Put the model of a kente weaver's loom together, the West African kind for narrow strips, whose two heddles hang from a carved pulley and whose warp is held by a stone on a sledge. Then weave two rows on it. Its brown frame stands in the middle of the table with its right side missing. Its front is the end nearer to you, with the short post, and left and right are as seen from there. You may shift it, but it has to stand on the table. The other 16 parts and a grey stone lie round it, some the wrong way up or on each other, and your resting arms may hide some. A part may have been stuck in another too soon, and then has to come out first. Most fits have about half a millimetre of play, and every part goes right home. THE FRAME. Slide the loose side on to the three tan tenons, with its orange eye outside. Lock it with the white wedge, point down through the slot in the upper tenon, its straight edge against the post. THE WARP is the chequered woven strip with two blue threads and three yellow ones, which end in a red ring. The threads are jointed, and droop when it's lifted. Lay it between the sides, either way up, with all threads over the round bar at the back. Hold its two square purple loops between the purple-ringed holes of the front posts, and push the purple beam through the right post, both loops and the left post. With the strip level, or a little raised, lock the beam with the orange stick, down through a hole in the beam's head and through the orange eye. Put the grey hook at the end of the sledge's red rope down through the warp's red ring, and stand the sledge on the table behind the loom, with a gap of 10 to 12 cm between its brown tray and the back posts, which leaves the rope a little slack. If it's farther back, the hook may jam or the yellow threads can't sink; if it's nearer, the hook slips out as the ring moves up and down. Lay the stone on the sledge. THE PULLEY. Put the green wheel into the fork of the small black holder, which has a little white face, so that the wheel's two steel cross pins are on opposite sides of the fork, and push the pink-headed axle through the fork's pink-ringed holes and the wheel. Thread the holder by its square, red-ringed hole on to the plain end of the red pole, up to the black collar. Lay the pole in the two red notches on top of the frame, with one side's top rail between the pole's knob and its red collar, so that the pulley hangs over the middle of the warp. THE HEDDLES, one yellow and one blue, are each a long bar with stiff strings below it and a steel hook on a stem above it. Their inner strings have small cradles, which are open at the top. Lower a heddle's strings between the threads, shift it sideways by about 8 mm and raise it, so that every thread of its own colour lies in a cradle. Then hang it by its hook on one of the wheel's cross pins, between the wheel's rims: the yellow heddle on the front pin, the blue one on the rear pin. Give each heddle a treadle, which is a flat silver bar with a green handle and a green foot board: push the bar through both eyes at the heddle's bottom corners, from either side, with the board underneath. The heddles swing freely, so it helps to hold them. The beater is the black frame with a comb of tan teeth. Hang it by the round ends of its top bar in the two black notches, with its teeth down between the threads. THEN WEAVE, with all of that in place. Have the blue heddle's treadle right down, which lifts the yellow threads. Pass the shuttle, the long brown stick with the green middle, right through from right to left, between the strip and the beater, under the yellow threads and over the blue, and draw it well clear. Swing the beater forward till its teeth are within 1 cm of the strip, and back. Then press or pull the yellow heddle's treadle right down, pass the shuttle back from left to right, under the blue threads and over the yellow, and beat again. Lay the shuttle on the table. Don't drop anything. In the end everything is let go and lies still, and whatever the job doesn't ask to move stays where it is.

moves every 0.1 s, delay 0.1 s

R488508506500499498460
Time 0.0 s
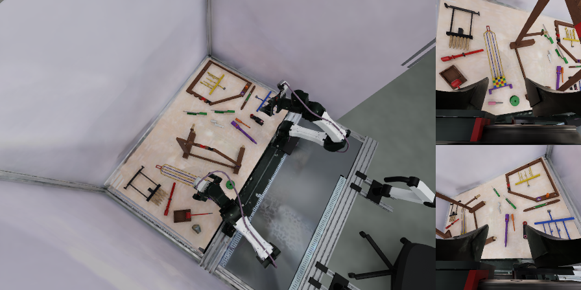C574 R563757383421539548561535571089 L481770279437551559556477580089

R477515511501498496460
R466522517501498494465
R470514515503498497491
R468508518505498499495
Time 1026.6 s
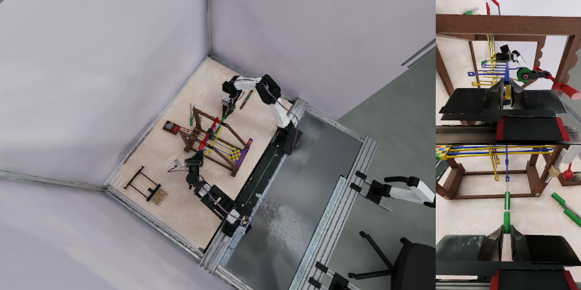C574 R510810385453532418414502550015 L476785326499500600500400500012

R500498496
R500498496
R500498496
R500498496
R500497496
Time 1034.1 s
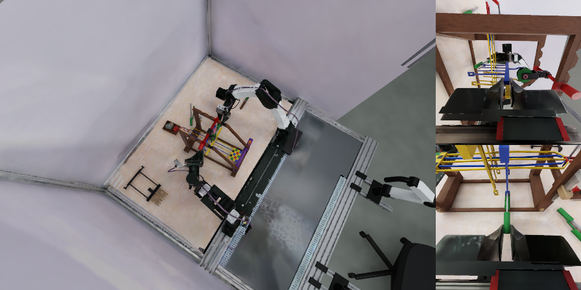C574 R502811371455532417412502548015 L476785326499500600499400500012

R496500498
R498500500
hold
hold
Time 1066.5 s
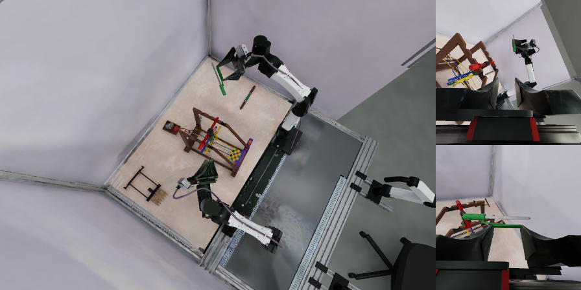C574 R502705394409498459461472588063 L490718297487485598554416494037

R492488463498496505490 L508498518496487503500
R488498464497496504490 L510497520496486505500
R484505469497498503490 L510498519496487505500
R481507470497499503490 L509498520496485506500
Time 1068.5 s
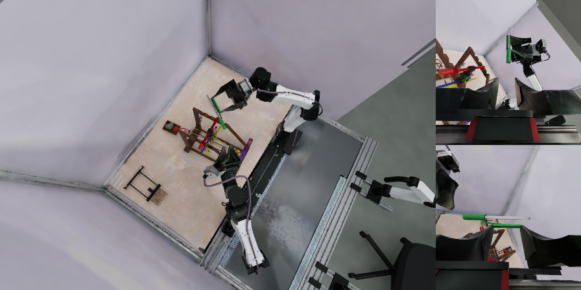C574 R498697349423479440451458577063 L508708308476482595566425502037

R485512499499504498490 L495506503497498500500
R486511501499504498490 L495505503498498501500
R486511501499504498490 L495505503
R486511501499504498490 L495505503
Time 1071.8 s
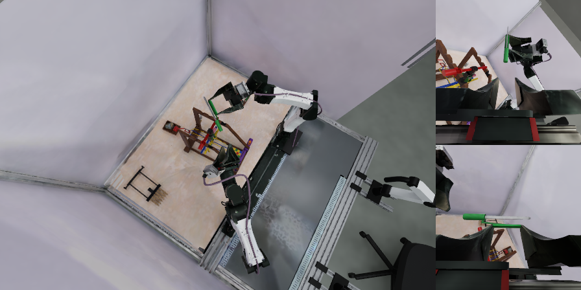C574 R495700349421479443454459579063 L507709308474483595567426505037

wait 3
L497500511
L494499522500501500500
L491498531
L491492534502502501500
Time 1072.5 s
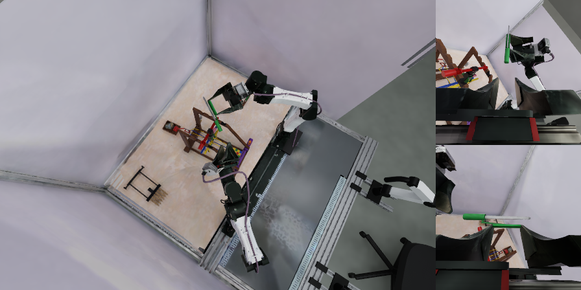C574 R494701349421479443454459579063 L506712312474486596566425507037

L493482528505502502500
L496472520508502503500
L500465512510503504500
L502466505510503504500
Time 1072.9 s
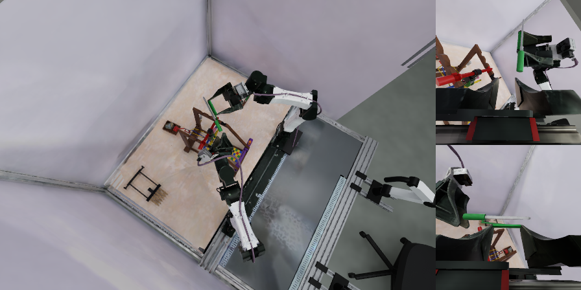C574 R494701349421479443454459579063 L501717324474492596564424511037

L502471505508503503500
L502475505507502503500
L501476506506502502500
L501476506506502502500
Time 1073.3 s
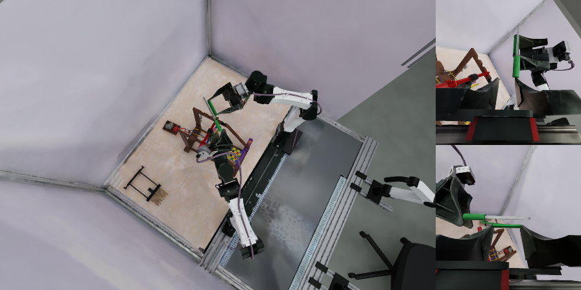C574 R494701349420479443454459579063 L501715327475490596565425509037

R502499498 L501475505507502502500
R502500497 L500474505507501503500
R502500497 L500474504508501503500
R503500496500497500490 L500473501508500503500
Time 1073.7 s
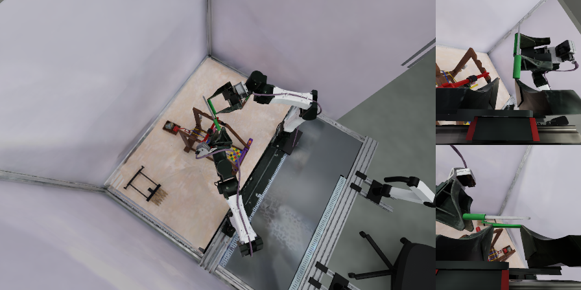C574 R493700350419479445456459580063 L501716330477491597565425508037

R503500495501496500490 L500472499508500503500
R504500495501496500490 L501472497508500502500
R504500495501496500490 L501472497508500502500
R504500495501496500490 L501472497508500502500
R504500495500496500490 L501472496508500502500
R504500495500496500490 L501472496508500502500
R504500495501496500490 L501472496508500502500
R503500495501496500490 L501472497508500502500
R503500495501496500490 L500472496508500502500
R503501495500496500490 L500473496508500502500
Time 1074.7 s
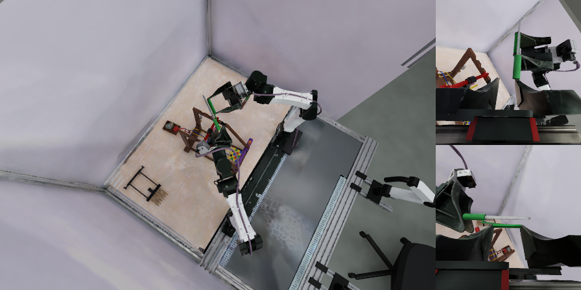C574 R493700350419478446457459580063 L501715331478491597566425507037

R503503495500496499490 L500475496507499502500
R503503495500496499490 L500475496507499502500
R503504495500496499490 L500476496507499502500
R503504495500496498490 L500476496507499502500
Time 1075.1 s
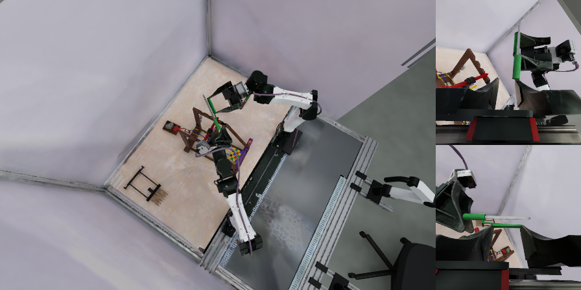C574 R494699350419478446457458580063 L501715331478490597566425507037

R502505495500496498490 L500477496507499502500
R502505495500496498490 L500477496507499502500
R503505495500496498490 L500477496507499502500
R503505495500496498490 L500477496507499502500
R502505495500496498490 L500477496507499502500
R502505495500496498490 L500477496507499502500
R502507495500496497490 L499479496506499502500
R502509495500496496490 L499483497505499501500
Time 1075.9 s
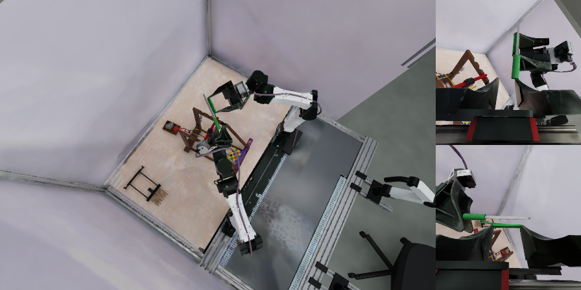C574 R494698350419476446458457580063 L501712331479488597567426505037

R502509495500496496490 L498490498503499500500
R501505498 L499505500
R500503500 L499514502496500498500
R500503500 L499516502495500498500
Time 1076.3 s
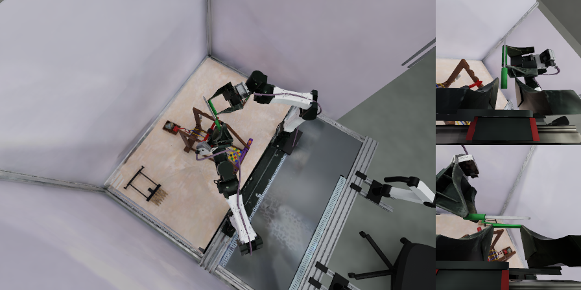C574 R494700348421479442454458578063 L501705330478479595569427500037

L499516502495500498500
L500517502494501498500
L500518502494501498500
L500518502494501497500
L500518502494501497500
L500518502494501498500
L500518502494501498500
L500518502494501498500
L500518502494501497500
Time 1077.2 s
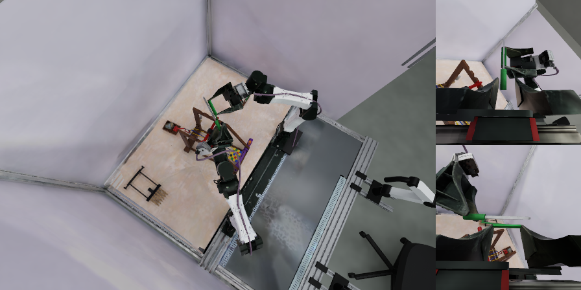C574 R494700348421479442454458578063 L501704330478478595569427500037

L500518502494501497500
L500518502494501497500
R500498501 L500518502494501497500
R500498501 L500518502494501497500
R500498501 L500518502494500497500
R500498501 L499518502494500497500
R500498501 L499518502494500498500
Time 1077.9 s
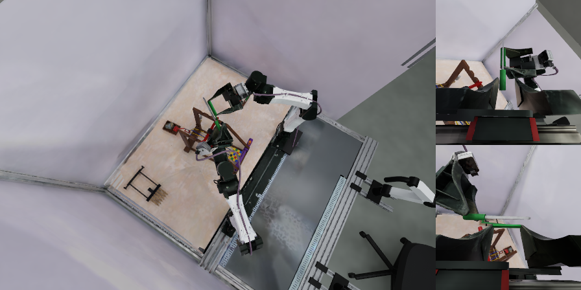C574 R494701348421480442453459578063 L501704330478478595569427500037

R500498501 L500517502495501498500
R500498501 L500517502495501498500
R500498501 L500517502495501498500
R500498501 L500517502495500498500
R500498501 L500517502495500498500
R500498501 L500517502495500498500
R500498501 L500517502495501498500
R500498501 L500517502495501498500
R500498501 L500516502495501498500
L500516502495500498500
R500498500 L500516502495500498500
R501498500 L500516502495500498500
L500515502495501498500
L500515502495501498500
L500514502496501498500
L500512501497500498500
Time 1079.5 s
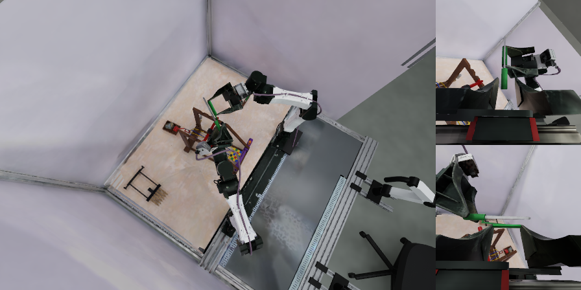C574 R494701348421480442453459579063 L501706330477480595568427501037

R501498500 L500511501497500498500
L500509501497500499500
L500508501
L501507501
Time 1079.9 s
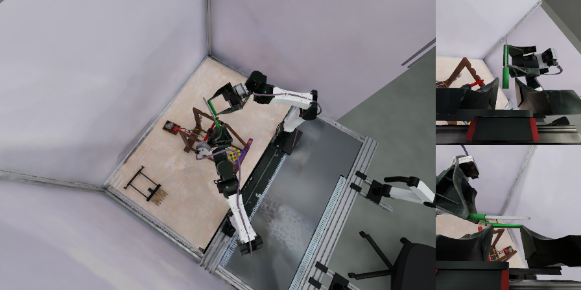C574 R494701349421480442453459579063 L500707330477482596568427502037

L501507500
L501507500
L501507500
L501507500
L501507501
L501507501
L501506500
L501507500
L501506500
L501506500
L501506500
L501506500
L501506500
L501505500
L501505500
L500504500
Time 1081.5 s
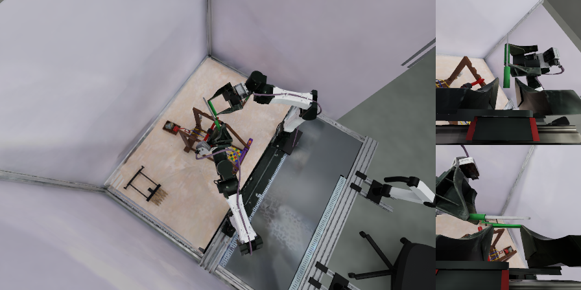C574 R494701349421480442453459579063 L500708330477483596568426503037

L501503500
L501503500
L501502498
L502501495500501500500
L502500495
L501500496
L501501498
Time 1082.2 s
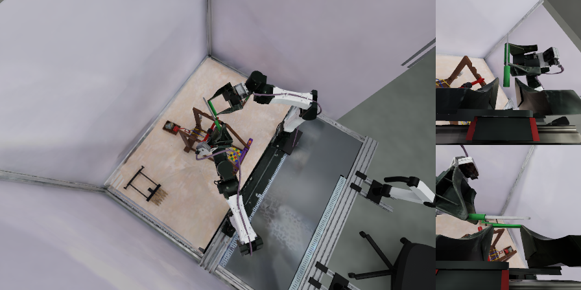C574 R494701349421480442453459579063 L501708330477483596568426503037

L500503499
L500503499
L500503499
L500503499
L501503499
L501503500
L501502500
hold
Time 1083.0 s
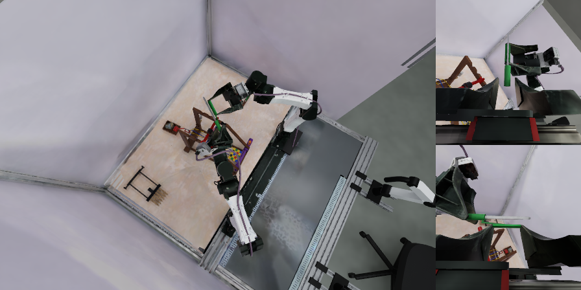C574 R494701348421479442454459579063 L501708329477483596568426503037

hold
hold
hold
hold
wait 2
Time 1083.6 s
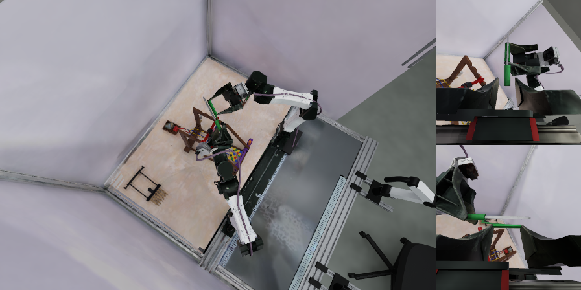C574 R494701348421479442454459579063 L501708329478483596568426503037

hold
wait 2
L500500499500500500463
L500500500500500500463
L500500500500500500477
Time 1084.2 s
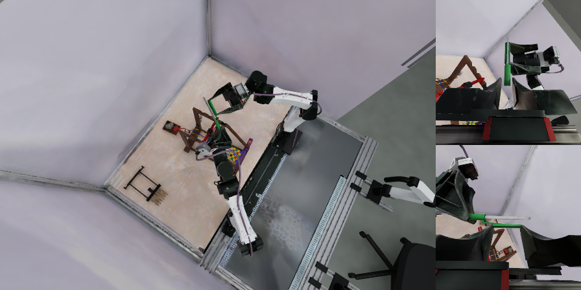C574 R494701348421479442454459579063 L501708329478483596568426502019

L499500500500499500486
L499500500500499500486
L499500500500499500486
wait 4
R500500500500500500517
R500500500500500500517
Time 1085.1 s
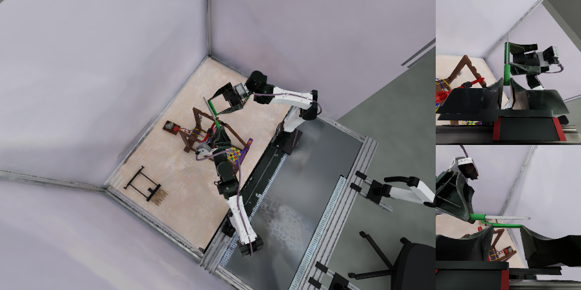C574 R494701348421479442454459579064 L501708329478483596568426502015

R500500500500500500514
hold
R499502500 L500498500
R499502500 L500498500
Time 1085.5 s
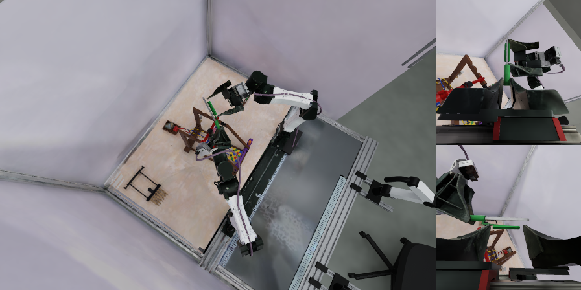C574 R494700348421479442454458578079 L501709329478483596567426503015

R499503500 L500498500
R499503500 L501498500
R499504500 L501498500
R499504500 L500498500
R499504500 L500498499
R499504500
R499504500 L500498500
R499504500 L500498500
R499503500
R499504500 L501498500
R499503500
R499504500
R499503500
R499504500
R499503500
R499504500
R499503500
R499503500
R499503500
R499504500
R499503500
R499503500
R499503500
R499503500
R499503500
R499503500
R499503500
R499503500
R499503500
R499502500
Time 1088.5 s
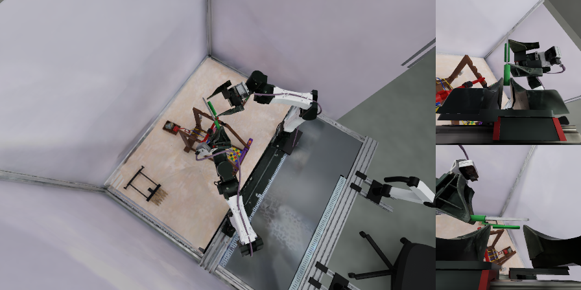C574 R494700348421479442454459578079 L501708329477483596567426503015

R499502500
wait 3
R510505509
R522508519
R523508519
R529507523497499499500
R531507520495497498500
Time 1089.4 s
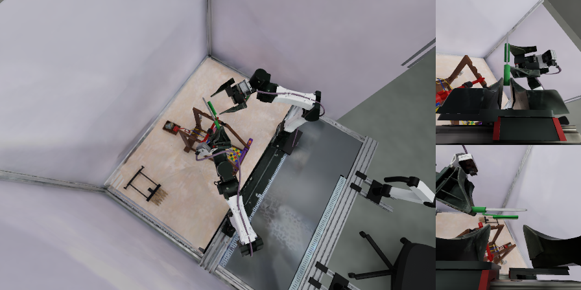C574 R499702354419480444455460580079 L501708329477483596568426503015

R523511515495496497500
R523512517491496494500
R524513516487495491500
R527519520482494487500 L495502490495500504490
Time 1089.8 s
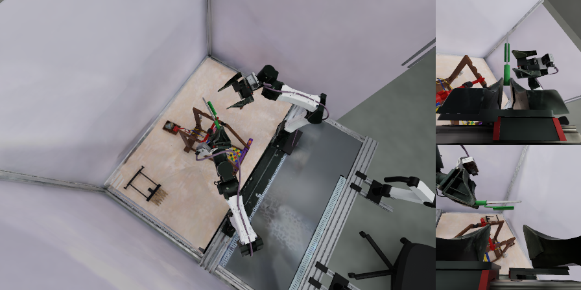C574 R507704360419479445453466582079 L501708329477483596568426503015

R530520524480495485500 L490504479490499508490
R531519521478494484500 L485506468485499511490
R531519519477493484500 L484507461482500513490
R529521516478493484500 L485513460481503513490
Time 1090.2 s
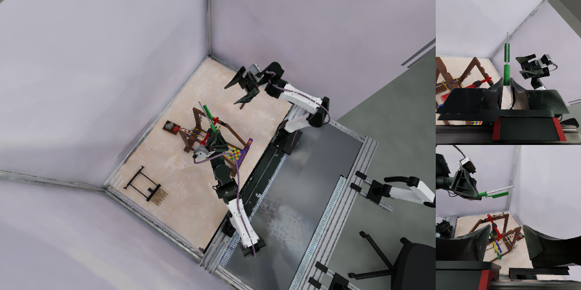C574 R515709370416481449450489586079 L496708323474487596572432510015

R526522513479493484500 L485523462479505512490
R519519507483493487500 L490528472480506508490
R515520503484494488500 L490530475481507506490
R512523502485494489500 L490529474482508505490
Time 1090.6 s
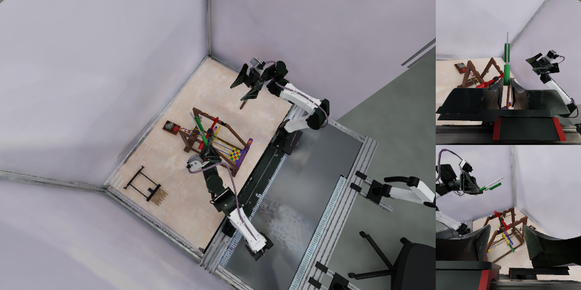C574 R521714375415482450448511585079 L488708312472496596579443521015

R510527503485496489500 L485527471483508505490
R508529503485497489500 L482528471484508505490
R506530502485497489500 L484531474484510504490
R505531501485497489500 L483535475484510503490
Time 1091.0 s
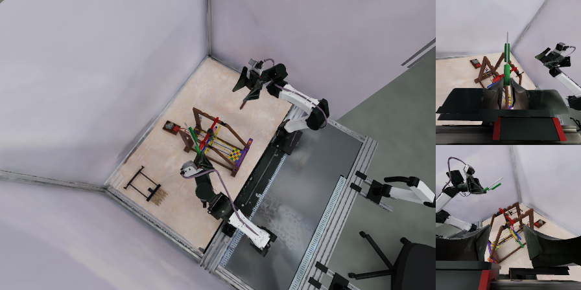C574 R524721376415484449447530579079 L479713301472508596584454528015

R504524502489498491500 L491530483487510501490
R503525503489498491500 L492530484489510501490
R502526503489498490500 L491531484489510502490
R502533504487498489500 L484534480489509502490
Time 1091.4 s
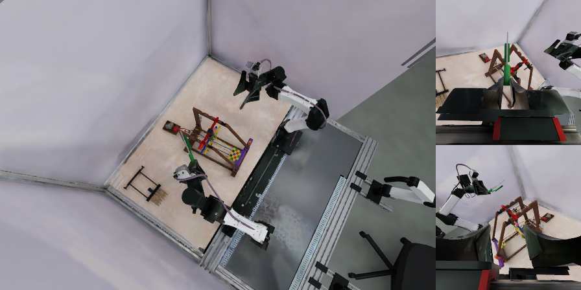C574 R525727376415485449448543574079 L472721295475518595587462530015

R501529504488499490500 L487529484491508501490
R501530505488499490500 L489532486491509500490
R501531505487499490500 L491533487491510501490
R502535506486499489500 L486536485491510501490
